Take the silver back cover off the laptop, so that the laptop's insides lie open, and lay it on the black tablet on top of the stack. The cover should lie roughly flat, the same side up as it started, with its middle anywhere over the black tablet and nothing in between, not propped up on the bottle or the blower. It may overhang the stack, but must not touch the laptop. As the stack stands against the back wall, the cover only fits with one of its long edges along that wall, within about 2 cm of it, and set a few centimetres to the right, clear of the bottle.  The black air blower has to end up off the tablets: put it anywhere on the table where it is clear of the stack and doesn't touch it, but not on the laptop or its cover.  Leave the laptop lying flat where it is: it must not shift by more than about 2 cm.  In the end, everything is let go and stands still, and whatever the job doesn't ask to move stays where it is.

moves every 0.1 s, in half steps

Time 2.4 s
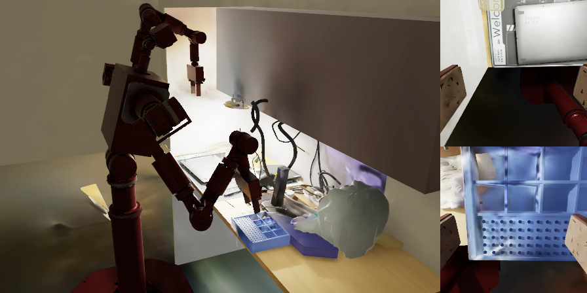C520 R535685598522597510536502407074e488670559 L473619787502600496538496408074e421514750

R498498525502496494500
R498496547505494487500 L495502502
R497492568507494481500 L495502502
R495492582510492480500 L495502502
R495490597512488477500 L495502502
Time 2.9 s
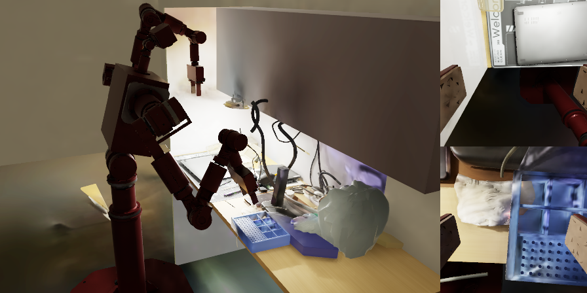C520 R534683616536591519543502410074e484672565 L473619787502600496538496408074e421514750

R494490605511488472500 L496502500
R489492608511490472500
R487496609511494472500e468512526
R482502609512500470500
R480506608512502470500
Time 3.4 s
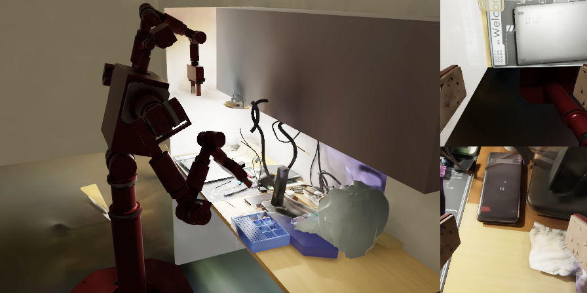C520 R530681647559574532548499413074e473676575 L473619787502600496538496408074e421514750

R475510604512508470500
R472512603514512471500
R471518605513514468500
R475520604513516468500
R490524600512516470500
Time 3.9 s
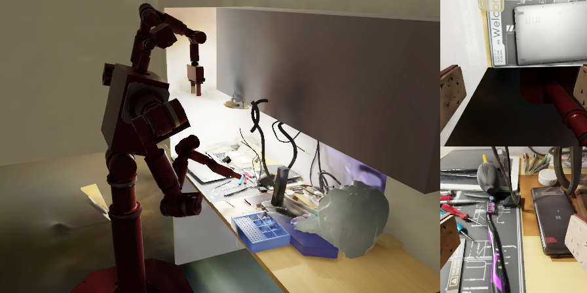C520 R523684676581549531536500407074e459677588 L473619787502600497538496408074e421514750

R507528595510518470500
R527528578505516476500
R545528559503512482500
R548526543501512486500
R544522530501510487500
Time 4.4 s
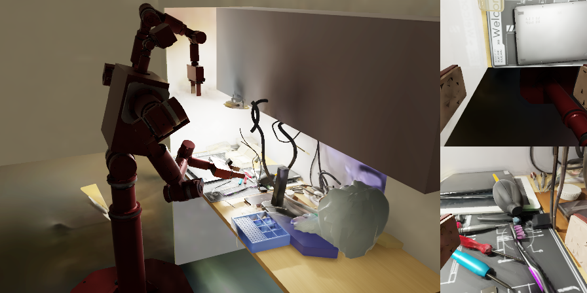C520 R531692694592532522523501403074e460672606 L473619787502600497538496408074e421514750

R534518522501508492500
R526514515499506493500
R516508504
R508504497
R506506496
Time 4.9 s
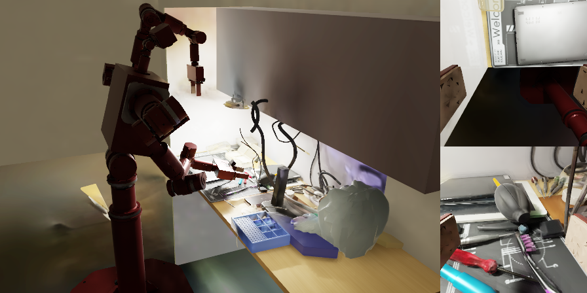C520 R535694697594527520521500402074e462669612 L473619787502600497538496408074e421514750

R507506494
R505504493
R505506493
R503504497
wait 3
R514508501
R530516506501502498500
R544522509502504494500
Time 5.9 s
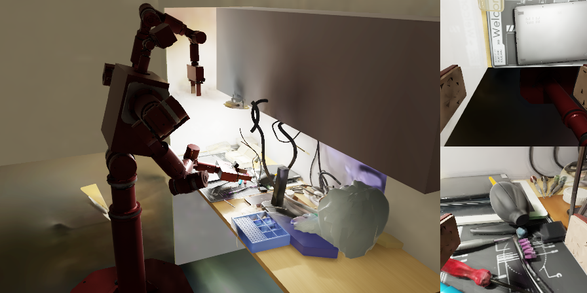C520 R540697698595526518519500402074e465668614 L473619787502600497538496408074e421514750

R550526509500504494500
R554522511500502494500
R556520512
R548514510
R539510509e504480527
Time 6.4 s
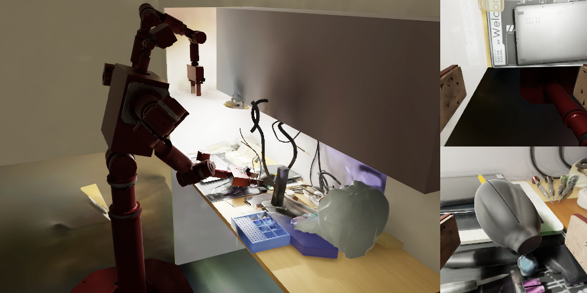C520 R554702700596523517517500402074e471663621 L473619787502600497538496408074e421514750

R531506508e499484523
R521504506
R514502508500500500487
R506500511500500500487
R504500510
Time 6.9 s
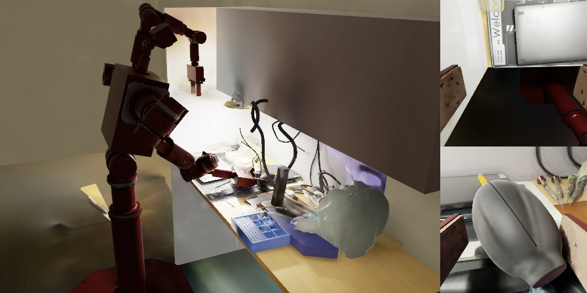C520 R558704703596523518518500402062e475660624 L473619787502600497538496408074e421514750

R508502507
R507500503
hold
hold
hold
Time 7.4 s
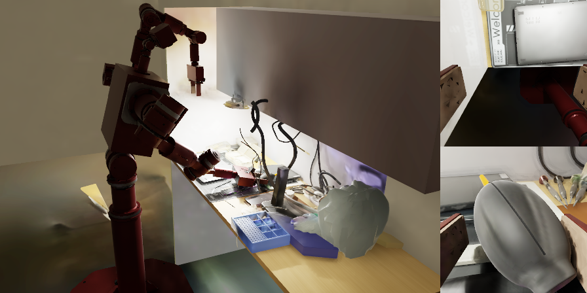C520 R559704703595524518519500402062e478659624 L473619787502600497538496408074e421514750

R500500500500500500493
R500500500500500500493
R500500500500500500485
R500500500500500500485
R500500500500500500485
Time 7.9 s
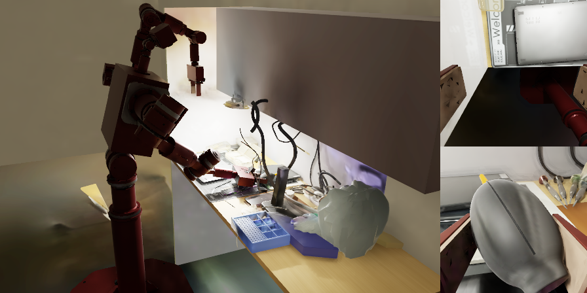C520 R559704703595524518519500402046e478659624 L473619787502600497538496408074e421514750

R500500500500500500485
R500500500500500500485
R500500500500500500493
R500500500500500500493
R500500500500500500493
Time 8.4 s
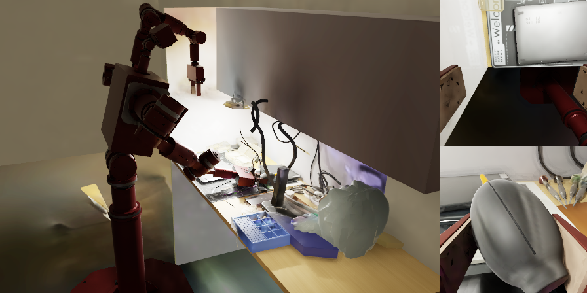C520 R559704703595524518519500402045e478659624 L473619787502600497538496408074e420514750

hold
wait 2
R479488498 L492486482501502503500
R457476496 L486472464503502503500
R440474482500498500490 L476458452503498503500e448478475
R426472475499496502490e451548444 L467446444503496503500e431474479
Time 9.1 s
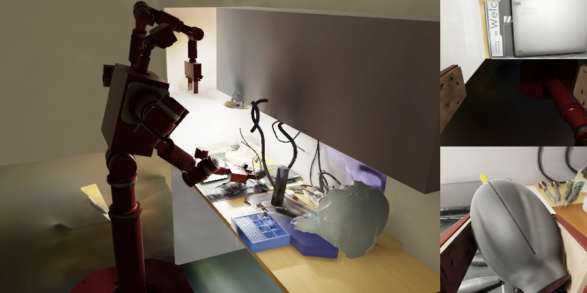C520 R550699703595523520520501402045e477663619 L470614780499600498539498408074e416512745

R419478455499492504490e435558420 L453432446501490498500
R412484439500490504490 L441426448496480494500
R414488429500488504490 L432424455493474491500e380480482
R418486426499488502490 L426424464490470487500e365484498
R428494417499488502490e432530391 L421426477487470484500
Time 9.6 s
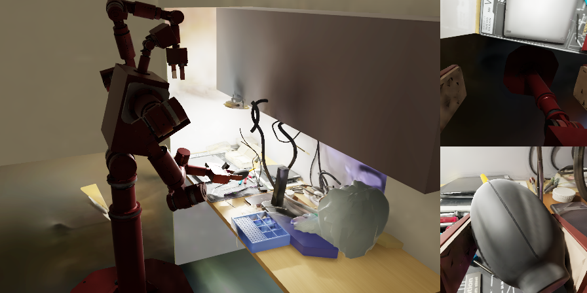C520 R525692685592526530531501405045e462676592 L451593766507599492558490419074e385507739

R439496411499486502490e427522380 L417430486485468483500
R453504408499486502490 L415442496471466482500e367516531
R467506411499488502490 L414454504458466481500e372522561
R475508417497490501490e465492393 L427476510449474488500
R481508423498490499490e460486400 L441494513442480494500
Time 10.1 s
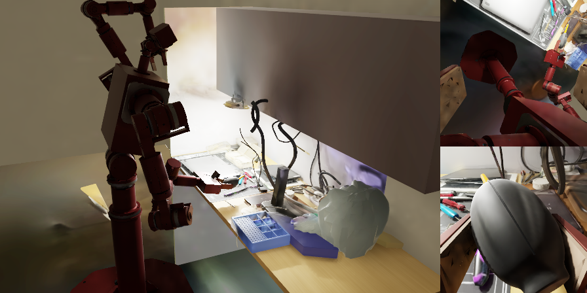C520 R514692662587527541542501409045e451678562 L429581767526589462575457450074e355512750

R483520435500490500490 L450510512439484497500
R486528445500492500490 L459520511438486499500
R490536466e473486459 L466528510437488501500e494526605
R495544485e467492487 L471534508436488503500e506530604
R498538495 L478542506437484507500
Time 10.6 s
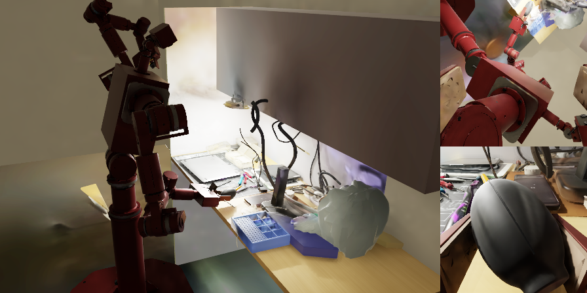C520 R512701652585526545546501411045e445675548 L419588770533553422580440493074e350520779

R498530499 L485546505439484508500
R500522500 L491550501440484510500
R500516500e477498504 L496554499439484512500
R500506500500498500530e471496503 L502560494439482512500
R498502499499498502530 L508564490441478513500
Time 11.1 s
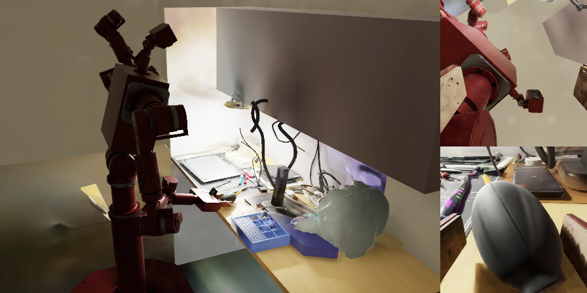C520 R512705652585527545547501412070e442674548 L417603770544508411583458537074e354540809

R500500500498500499509 L514566486442476516500e529602594
L518568481443476518500e528616587
R481494493 L522572478444476521500
R466490482 L525574476444474521500
R456484476e453482477 L528574473444472521500
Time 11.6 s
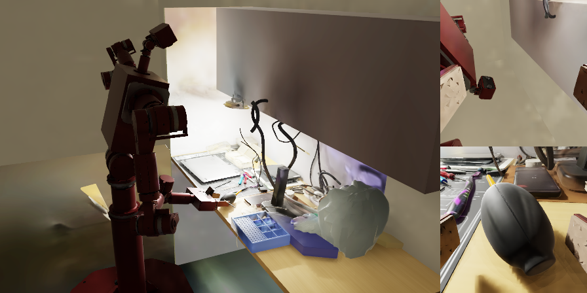C520 R507703650585526545547501412074e439673547 L423623764566474430573501568074e358574828

R448480473e446478474 L529576471446472521500
R454478475 L530578467446472521500
R463474481 L531578465447470524500
R472478484 L532578463447470524500
R477484487 L533578461447470524500
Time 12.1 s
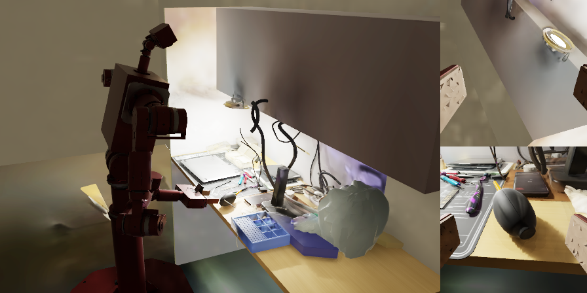C520 R497697644585526545547501412074e429668541 L432644756588464468547551572074e357617825

R488492493e469486496 L533580460449470525500
Re471490503 L534580458449470525500
L535580456449470525500
L535580456449468525500
L536580454449468525500
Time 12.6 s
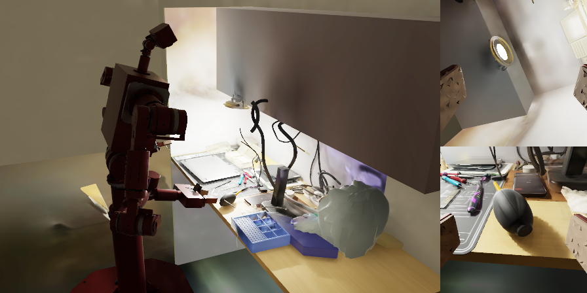C520 R496696643585526545547501412074e425667540 L442666744598482510512588546074e351650800

L534580453449470525500
L531576454452470524500
Re486496503 L529570455457472522500
Re484494502 L526560463462476519500
L522554468467478517500
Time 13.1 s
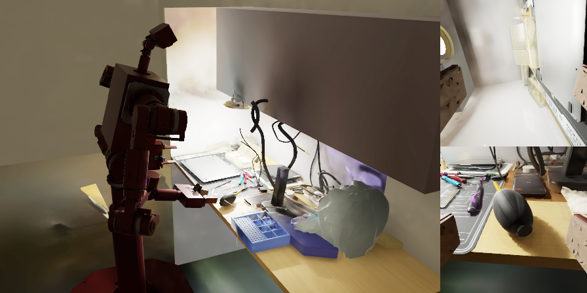C520 R496696643585526545547501412074e424666540 L450685733592511537485599507074e349665769

L517544473473482513500
L514536475477484510500
L511526483484488509500
L509518488489492506500
L503510493495496502500
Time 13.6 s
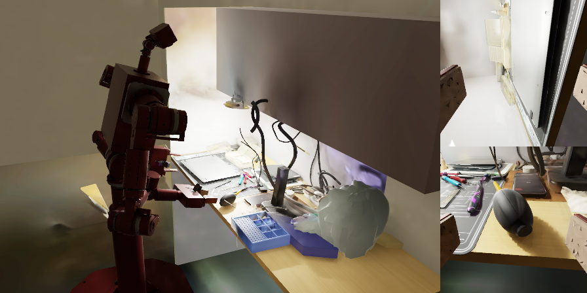C520 R496696643585526545547501412074e424666541 L453693728586525544478597488074e350668755

hold
hold
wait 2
L512508507501500498500
L525514514502500494500
L537520519504500491500
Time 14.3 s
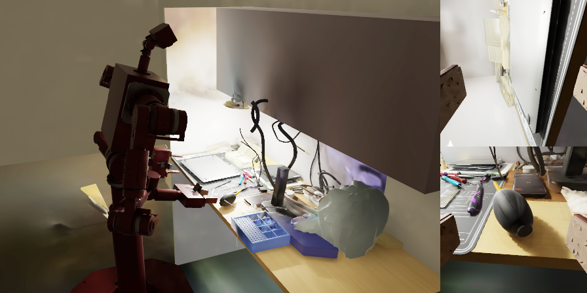C520 R496696644585526545547501412074e424666541 L456695730587523544480597489074e352669756

L545524522504500491500
L544518524505500493500
L542512523
L534506518
L527502513
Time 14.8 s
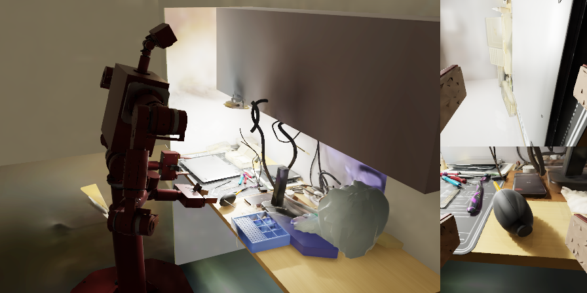C520 R496696644585526545547501412074e424666541 L467699735588518545484598491074e360672758

L520502510
L514500508
L511498504
L509500504
L506498502
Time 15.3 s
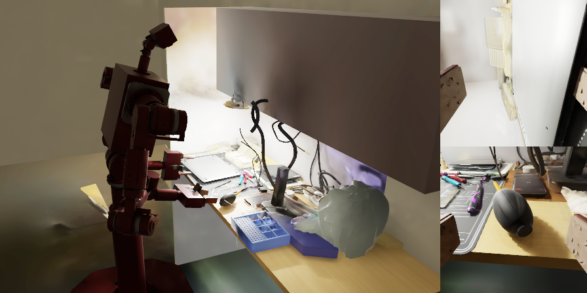C520 R496696644585526545547501412074e424666541 L470699737588519545484598492074e362672759

L504494501
L501492503
L501492503
L504490501
L504490501
